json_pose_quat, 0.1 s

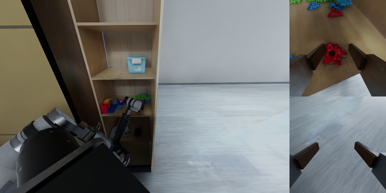R 703 -486 -211, 75 -1 -66, -2 -100 0, 74. L 670 579 24, 65 24 -72, 35 -94 0, 46. Base. Head 40 29. Camera 113 35 584, 67 57 -48, 64 -77 -1
{"right": {"position": [0.703, -0.486, -0.211], "rotation": [0.004, 0.912, -0.009, 0.410], "gripper": 0.074}, "left": {"position": [0.670, 0.579, 0.024], "rotation": [0.065, -0.913, -0.166, -0.367], "gripper": 0.046}, "base": [0.000, 0.000, 0.000], "head": [0.698, 0.499]}

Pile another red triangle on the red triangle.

{"left": {"gripper": 0.061}}
